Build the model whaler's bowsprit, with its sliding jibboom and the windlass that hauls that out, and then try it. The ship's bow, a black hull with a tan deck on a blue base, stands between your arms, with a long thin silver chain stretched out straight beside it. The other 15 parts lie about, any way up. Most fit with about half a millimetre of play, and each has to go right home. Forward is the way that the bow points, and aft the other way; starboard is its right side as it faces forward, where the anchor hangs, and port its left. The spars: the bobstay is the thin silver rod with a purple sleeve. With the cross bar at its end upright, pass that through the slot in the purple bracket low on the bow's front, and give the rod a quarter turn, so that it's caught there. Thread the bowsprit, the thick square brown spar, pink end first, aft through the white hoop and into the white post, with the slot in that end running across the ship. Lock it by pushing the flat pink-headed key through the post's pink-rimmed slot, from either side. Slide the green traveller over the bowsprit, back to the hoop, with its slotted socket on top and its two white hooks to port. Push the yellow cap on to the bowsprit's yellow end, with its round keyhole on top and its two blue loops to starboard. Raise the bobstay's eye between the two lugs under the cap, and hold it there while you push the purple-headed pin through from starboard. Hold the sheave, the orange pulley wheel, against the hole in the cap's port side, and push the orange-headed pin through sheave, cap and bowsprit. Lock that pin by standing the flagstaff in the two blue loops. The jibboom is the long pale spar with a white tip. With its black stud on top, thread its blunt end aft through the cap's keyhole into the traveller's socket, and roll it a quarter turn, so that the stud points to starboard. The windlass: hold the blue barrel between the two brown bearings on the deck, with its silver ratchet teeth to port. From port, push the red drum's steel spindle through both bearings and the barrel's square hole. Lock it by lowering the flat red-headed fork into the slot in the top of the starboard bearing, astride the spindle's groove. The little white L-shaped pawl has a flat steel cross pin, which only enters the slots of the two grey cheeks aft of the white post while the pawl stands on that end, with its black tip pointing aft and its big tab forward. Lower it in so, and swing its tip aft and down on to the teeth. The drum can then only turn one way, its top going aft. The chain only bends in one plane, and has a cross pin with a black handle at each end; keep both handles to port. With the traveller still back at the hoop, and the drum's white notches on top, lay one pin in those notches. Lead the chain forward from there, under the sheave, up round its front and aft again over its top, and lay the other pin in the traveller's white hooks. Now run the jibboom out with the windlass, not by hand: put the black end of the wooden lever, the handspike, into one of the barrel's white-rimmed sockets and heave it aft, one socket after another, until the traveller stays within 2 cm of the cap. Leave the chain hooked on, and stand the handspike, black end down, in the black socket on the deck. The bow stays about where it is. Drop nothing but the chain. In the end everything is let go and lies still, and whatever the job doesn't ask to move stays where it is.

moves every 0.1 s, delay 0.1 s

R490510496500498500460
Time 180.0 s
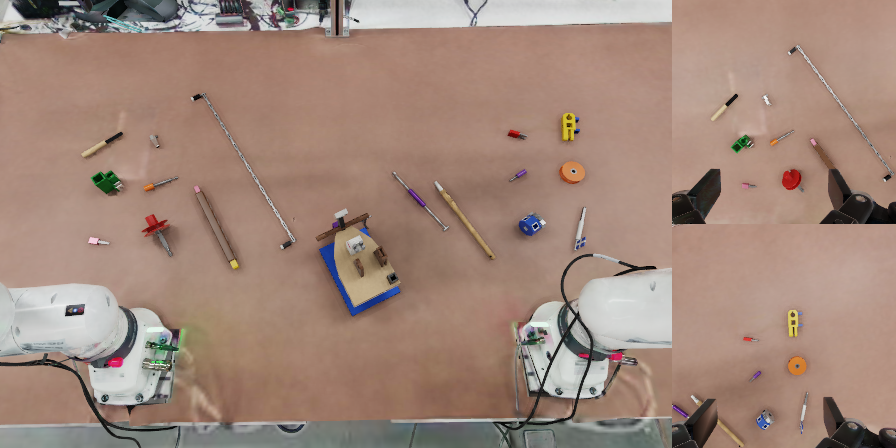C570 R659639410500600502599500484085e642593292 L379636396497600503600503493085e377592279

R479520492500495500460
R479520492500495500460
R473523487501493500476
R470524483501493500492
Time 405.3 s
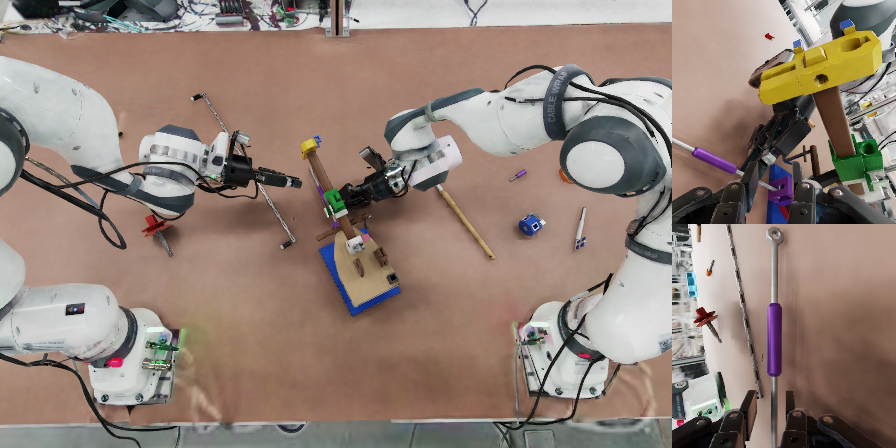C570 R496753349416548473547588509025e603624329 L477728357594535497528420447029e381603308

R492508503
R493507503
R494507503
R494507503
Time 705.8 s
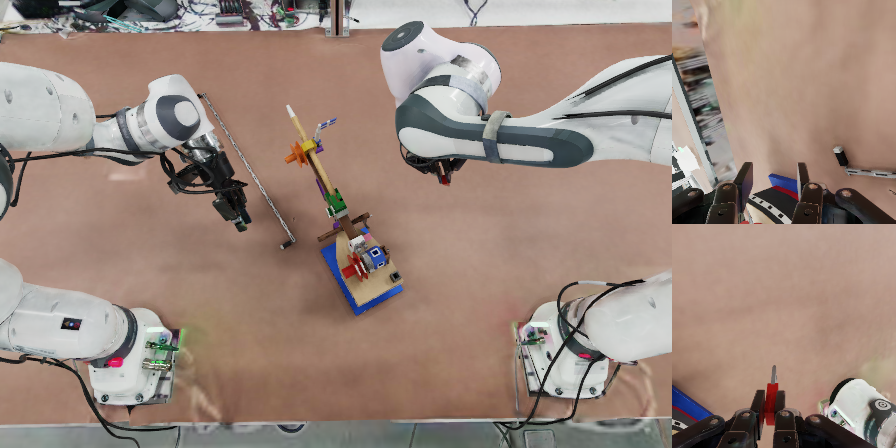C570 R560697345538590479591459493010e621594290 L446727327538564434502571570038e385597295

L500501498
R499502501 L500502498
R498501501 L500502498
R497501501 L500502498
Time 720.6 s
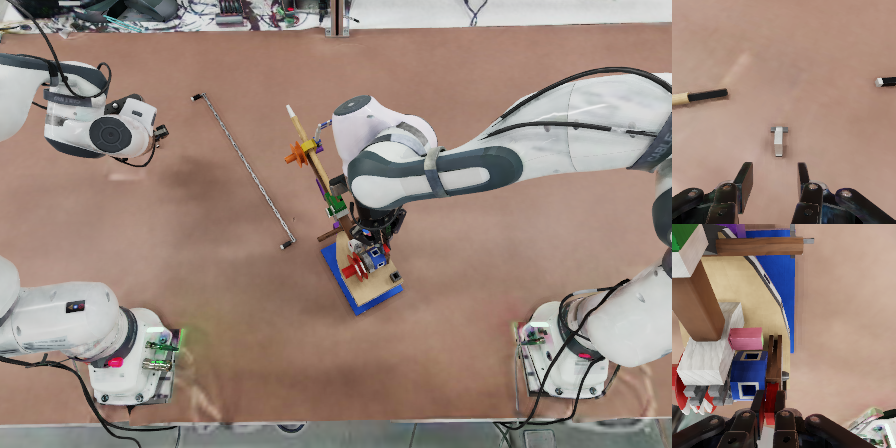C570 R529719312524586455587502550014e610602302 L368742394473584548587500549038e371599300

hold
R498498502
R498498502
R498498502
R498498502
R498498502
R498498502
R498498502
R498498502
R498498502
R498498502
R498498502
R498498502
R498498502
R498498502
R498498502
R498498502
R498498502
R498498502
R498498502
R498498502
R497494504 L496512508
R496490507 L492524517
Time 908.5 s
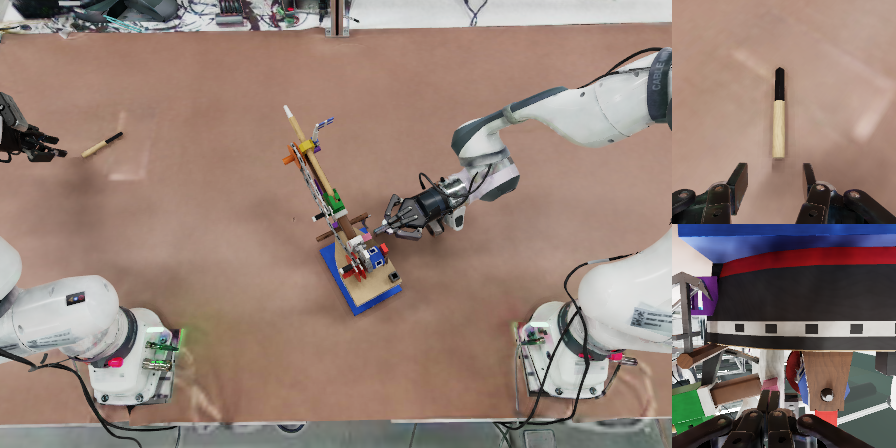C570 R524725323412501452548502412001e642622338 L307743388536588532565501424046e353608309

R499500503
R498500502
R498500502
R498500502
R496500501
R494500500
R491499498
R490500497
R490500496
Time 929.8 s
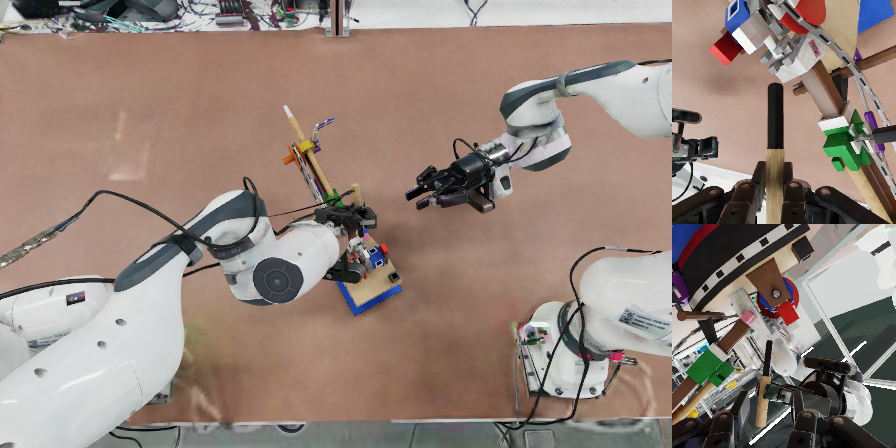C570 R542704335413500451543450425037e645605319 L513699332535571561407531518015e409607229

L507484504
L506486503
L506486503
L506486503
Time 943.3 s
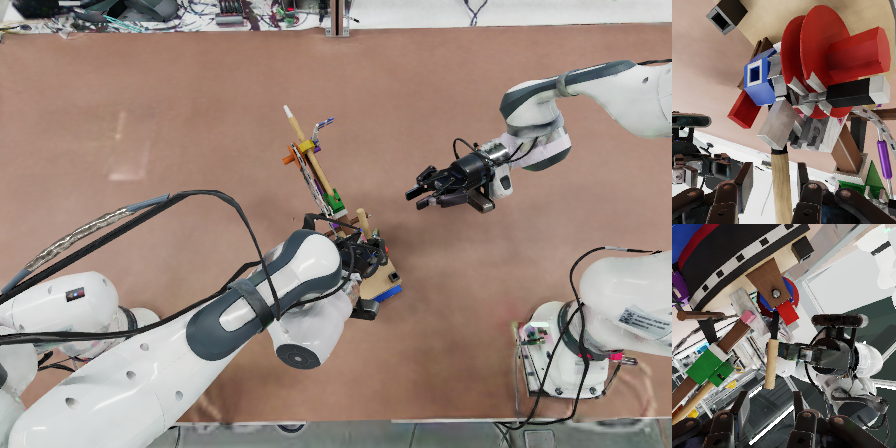C570 R542704335413500451543450425037e645605319 L518710320535556575408536516037e413611225

R470496479493502493500 L492487482
R462501473494503492500 L490487479499501500500
R465507472496503491500 L490491480
R468515475498504491500 L486489476497506503500
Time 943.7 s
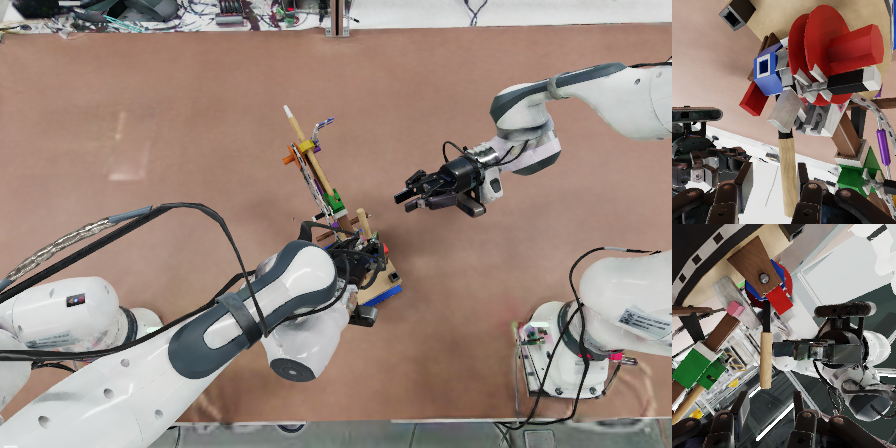C570 R534701331413497452541444429037e643604319 L517704316536553577408536518037e408610223

R471521482500505492500 L483485471497510506500
R478521488501505493500 L483487472497511507500
R486516492501504495500 L482486470497514509500
R493512495501503497500 L481486470497517510500
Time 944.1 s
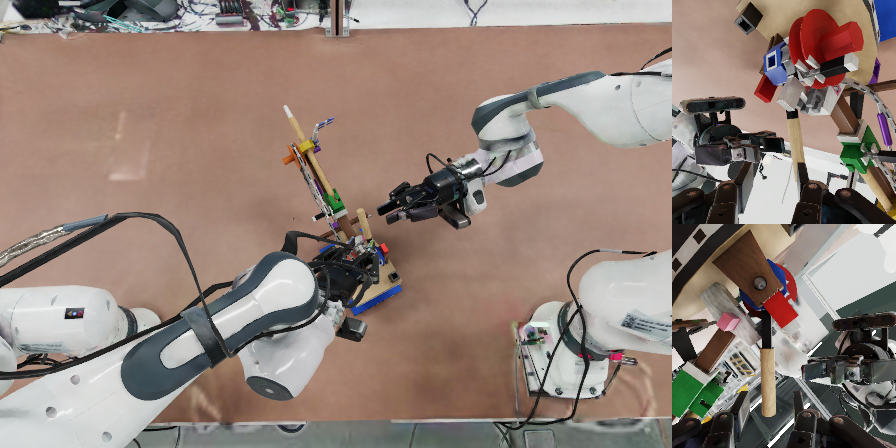C570 R525705326412501453537440429037e638604318 L514696309541551575410533527037e397607221

R497510498501503498500 L484491476497515510500
R499509499501503498500 L484490475497517510500
R499508499501503498500 L485490473498519511500
R499508498501503498500 L488494477498516510500
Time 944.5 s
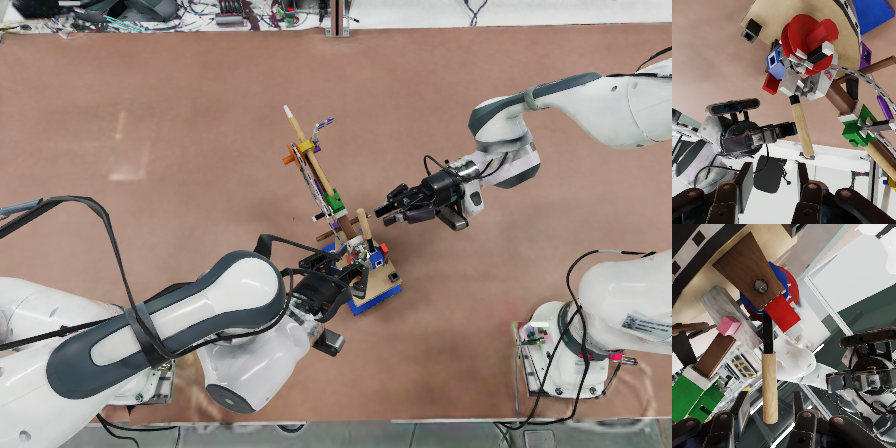C570 R524705326411502454536440429037e638604318 L510687302548553570413526541037e383602224

R499507497501502499500 L487492475498517510500
R499505496 L487490472499518511500
R499503497 L489494476498516509500
L488490475499517509500
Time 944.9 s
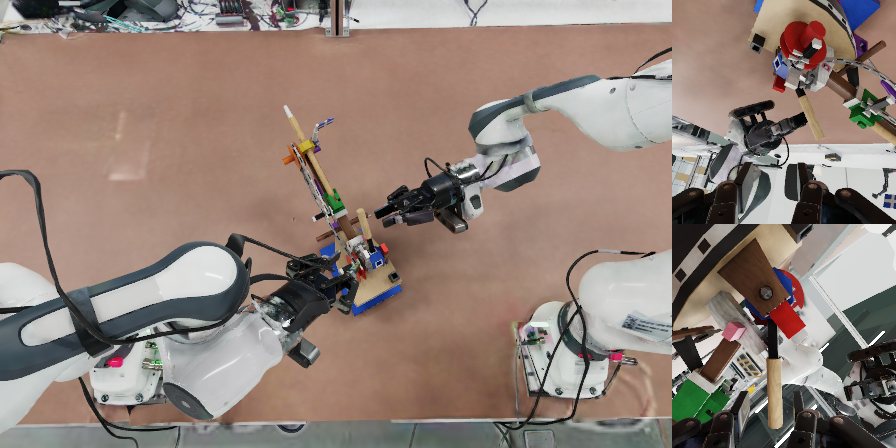C570 R524707325410503456534440428037e637604318 L507678294556555562419518556037e369599229

L486487474500518510500
L487489478501515509500
L485485478502516508500
L483484480503514508500
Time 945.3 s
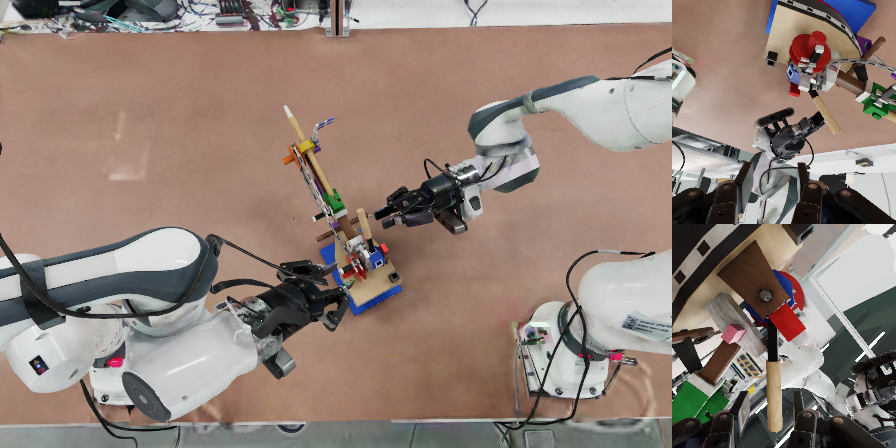C570 R524707325410503456534440427037e637604318 L505671286562560550431512572037e357597238

L483484482504513508500
L485490488503509506500
L486493491503508505500
L487497493503507505500
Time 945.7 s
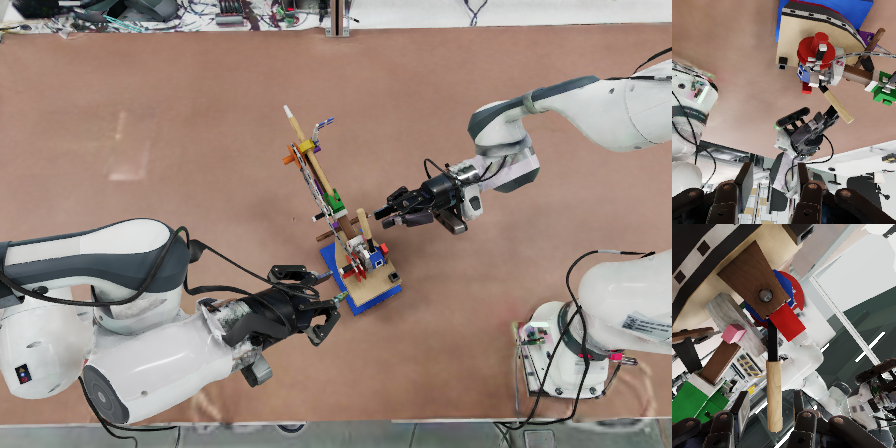C570 R524707325410503456534440427037e637604318 L502665281566562544440508579037e349598245

L488498494503506506500
L489499494502505506500
L490499495502504505500
L491500496502504505500
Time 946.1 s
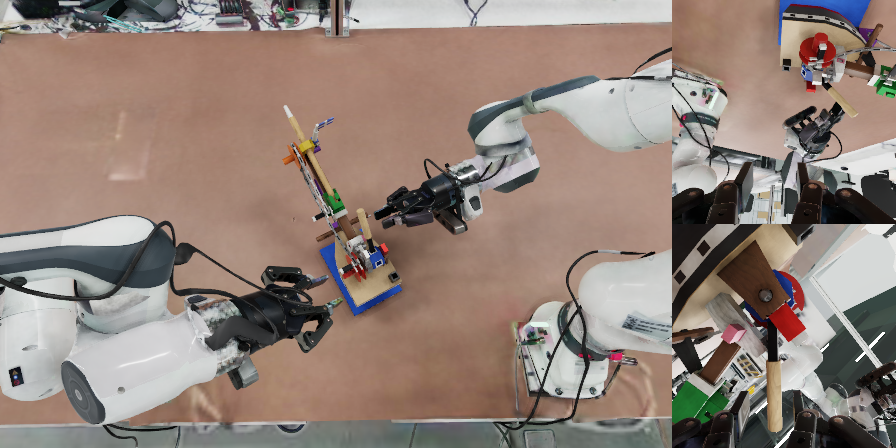C570 R524707325410503456534440427037e637604318 L501662278567563540445505584037e344599248

L492500497502504505500
L492501497502504505500
L492501497502503505500
L493503499502502504500
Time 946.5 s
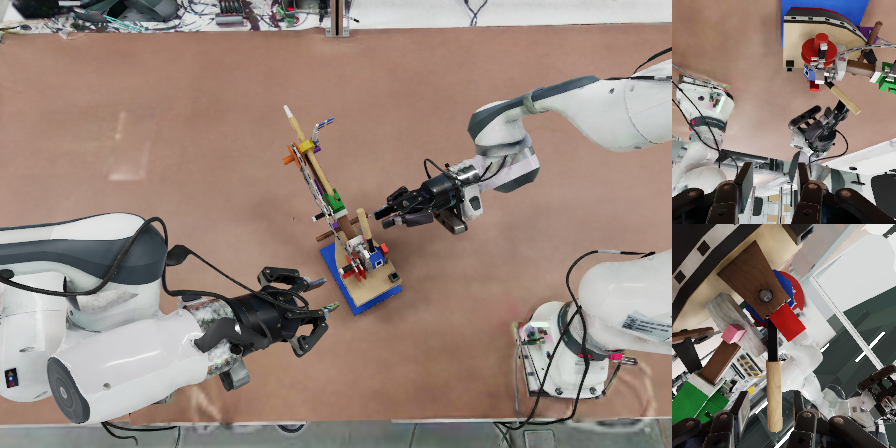C570 R524707325410503456534440427037e637604318 L500660276568564537449504586037e341599251

L494505500502501504500
L495506501502500503500
L496507502501499503500
L496507502501499503500
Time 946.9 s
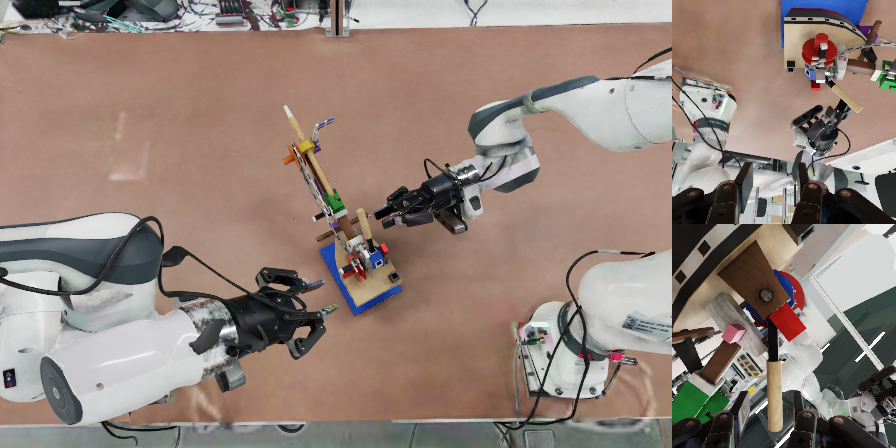C570 R524707325410503456534440427037e637604318 L499659275568564536450503587037e340600252

L496507502501499503500
L496506502501500503500
L497505500
L498503500
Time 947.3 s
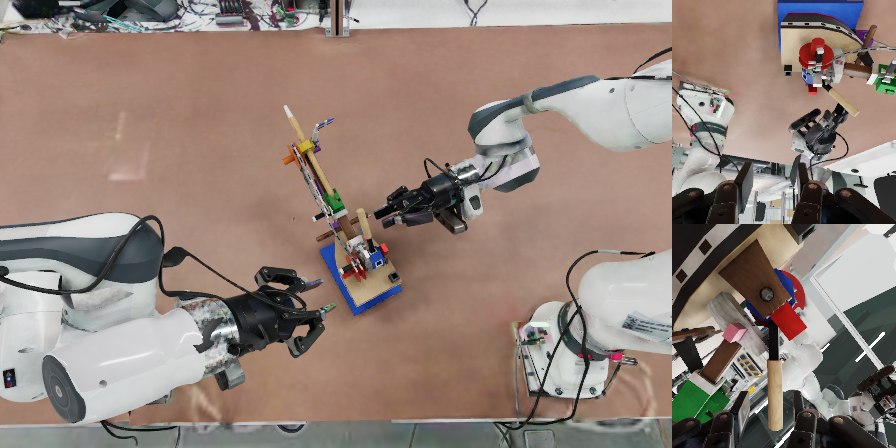C570 R524707325410503456534440427037e637604318 L498660276566565537450502587037e340600252

hold
hold
L500499501
L500498502
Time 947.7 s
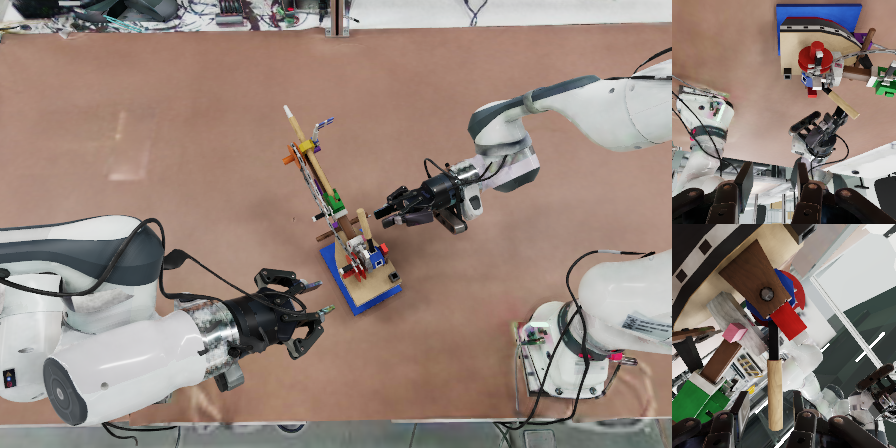C570 R524707325410503456534440427037e637604318 L498661275566566537450501587037e340600252

L500499502
L500499502
L501499502
hold
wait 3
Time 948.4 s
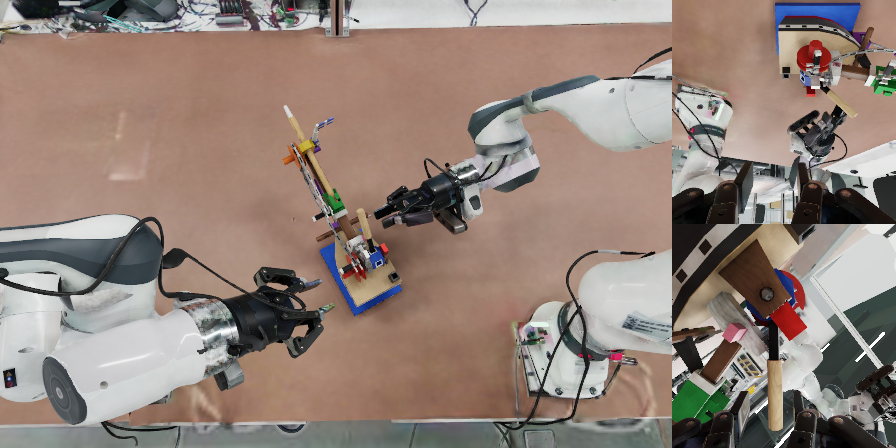C570 R524707325410503456534440427037e637604319 L498661276566566537450501587037e340600252

hold
R492500496500498501500
R485500493499496502500
R481501491499495503500
R483502493499496503500
R486505495499497502500
R489506496
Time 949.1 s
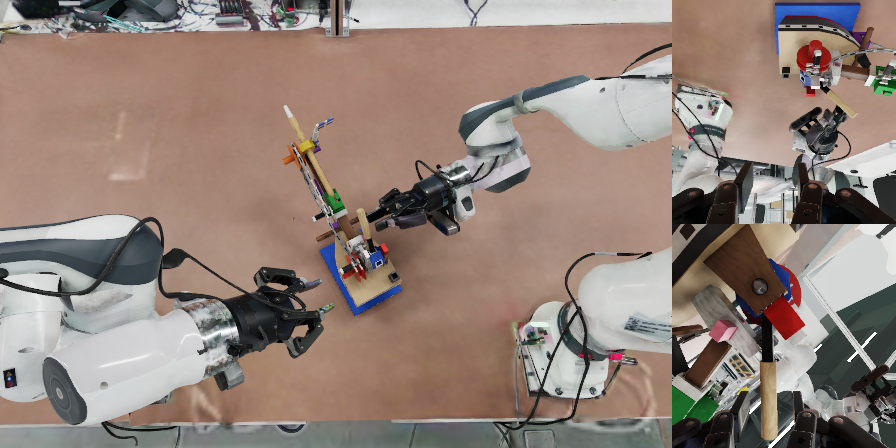C570 R519706322412500452538440429037e636606321 L498661276566566537450501587037e340600252

R490505496
R492505497
R492504497
R491504496
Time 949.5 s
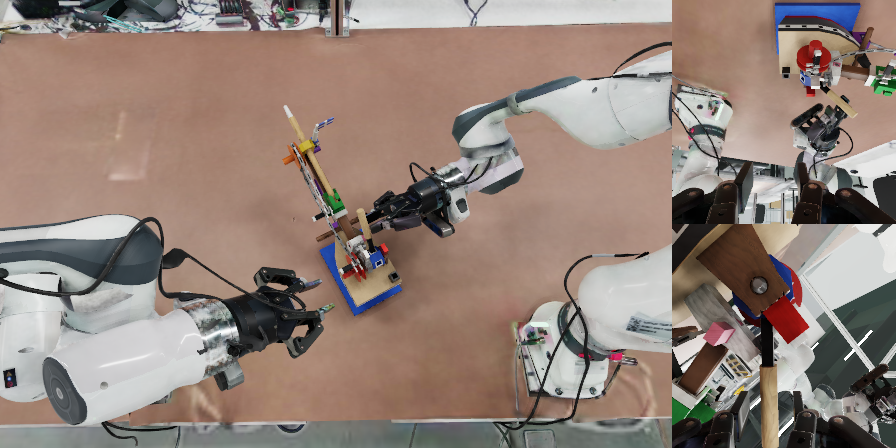C570 R517707321412499452539440430037e635608323 L498661276566566537450501587037e340600252

R492504497
R491503497
R491503498
R492502499
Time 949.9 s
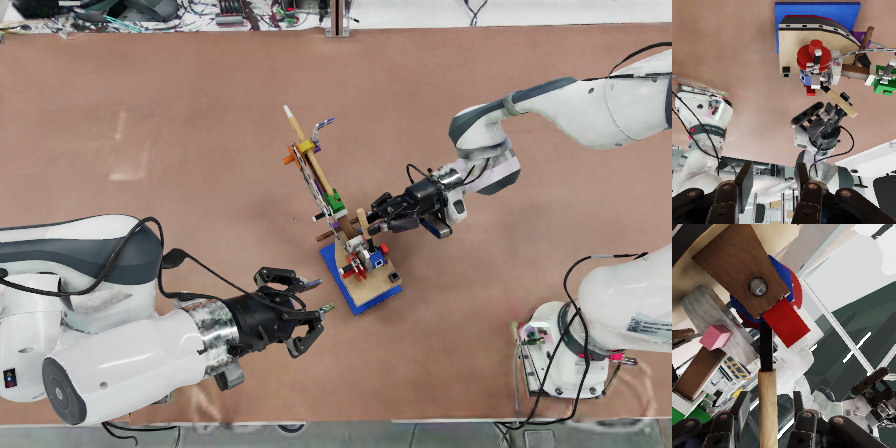C570 R516707320413500451540440430037e635608324 L498660276566565537450501587037e340600252

R494502500
R495502501
R495502501
R495502501
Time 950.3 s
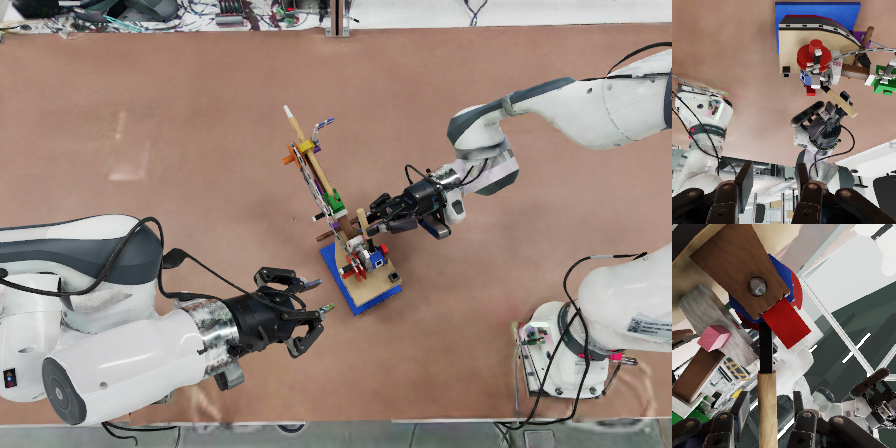C570 R515707320413500451540440430037e634608324 L498660276566565537450501587037e340600252

R496502500
R497501499
hold
hold
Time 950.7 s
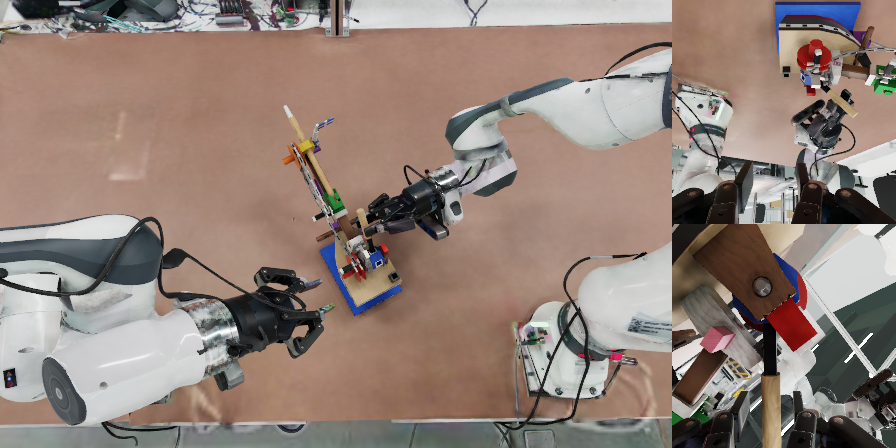C570 R514708320413500451539441430037e634609325 L498660276566565537450501587037e340600252

hold
hold
hold
R501499501500499500463
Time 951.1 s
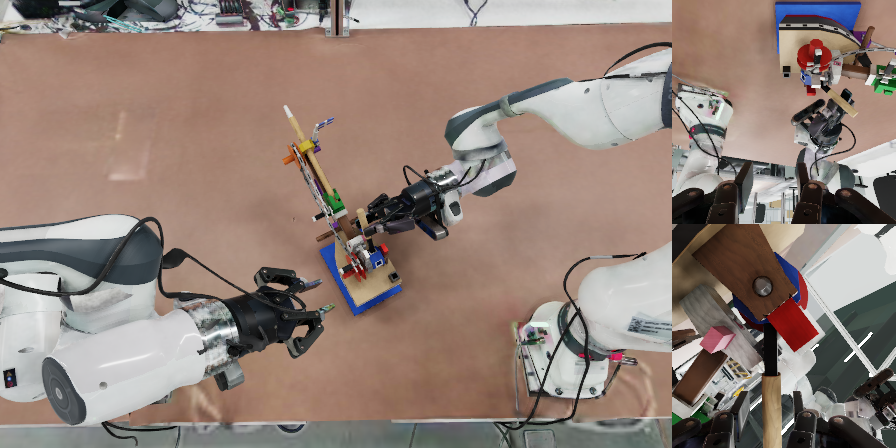C570 R514708320413500452539441430037e635609325 L498660276566565537450501587037e340600252

R501499500500499500463
R501500500500499500465
R501500499500499500481
R501500499499499500486
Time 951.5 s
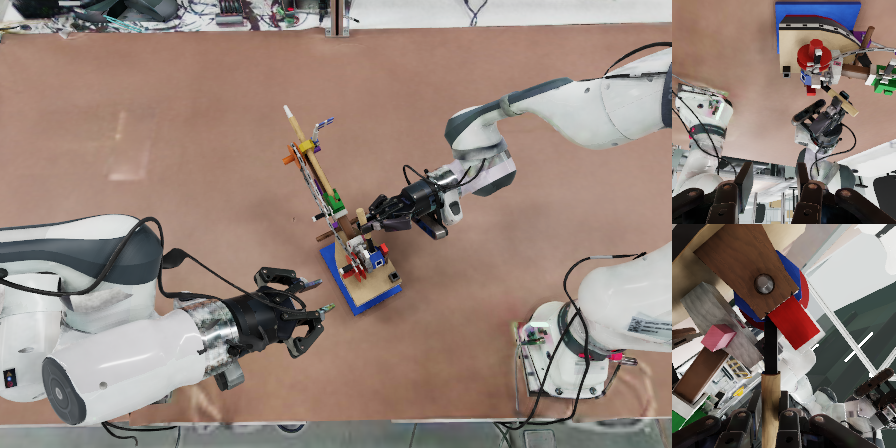C570 R514708320412500452539441430015e635609325 L498660276566565537450501587037e340600252

R501500499499499500486
R501500499499499500486
hold
hold
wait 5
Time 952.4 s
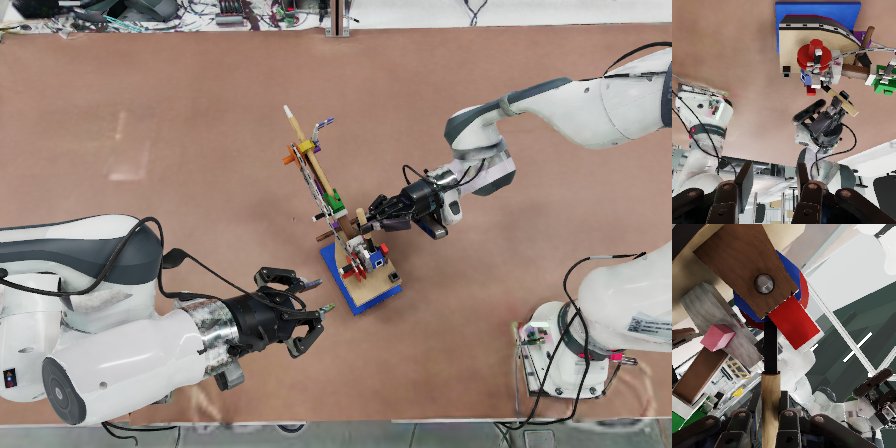C570 R514708320413499451540441430015e635609326 L498660276566565537450501587037e340600252

hold
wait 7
R503499495508500503490
R504497489515500505490
R507494485521500509490
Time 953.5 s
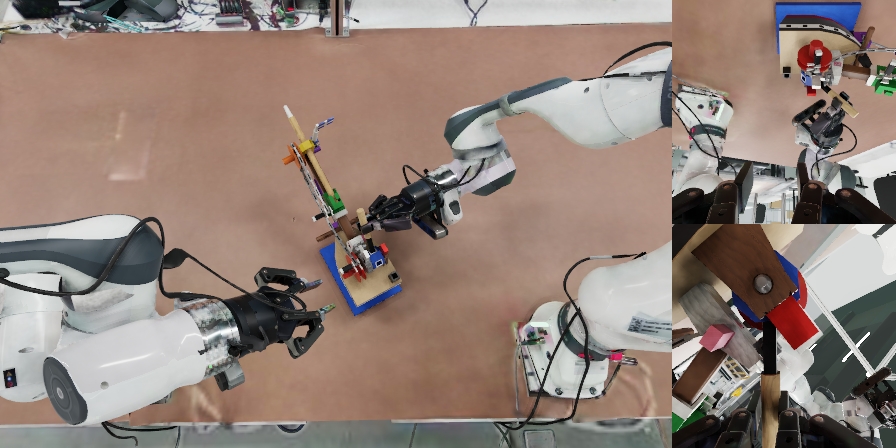C570 R514707320413499451541442430015e635609326 L498661276566566537450501587037e340600252

R509493482525501510490
R511493480527502510490
R512494479528502510490
R512496478528503509490
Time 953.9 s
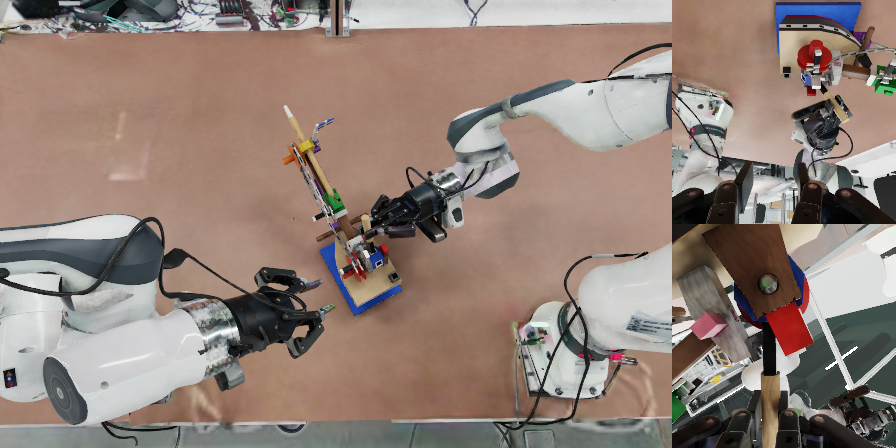C570 R516705316414496449548462421015e635608324 L498661276566566537450501587037e340600252

R512498478528503509490
R512500478528504509490
R512501478528504510490
R512503478528504510490
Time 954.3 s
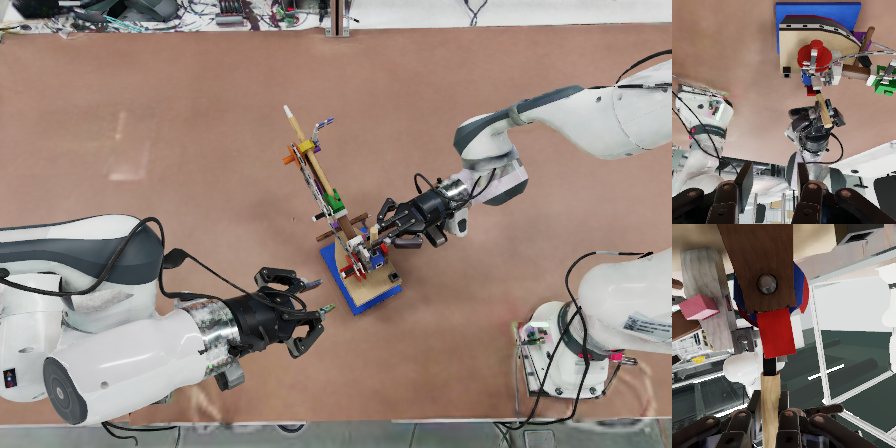C570 R519703310414496449551489415015e635604318 L498661276566565537450501587037e340600252

R512505479528504510490
R512506480528504510490
R512508480528504509490e485483464
R511510481528504509490
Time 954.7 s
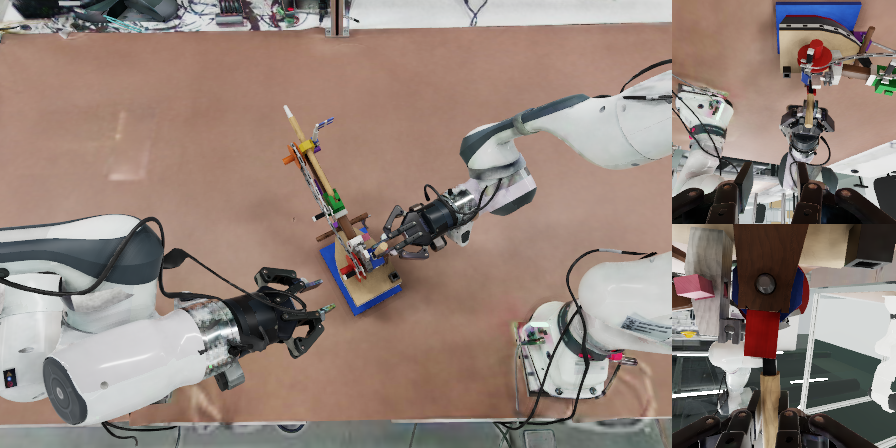C570 R522703304414496449550516415015e634601313 L498660276566565537450501587037e340600252

R511511481528504509490
R511513482528503510490
R511514483528503510490
R510515484528504510490e491493484
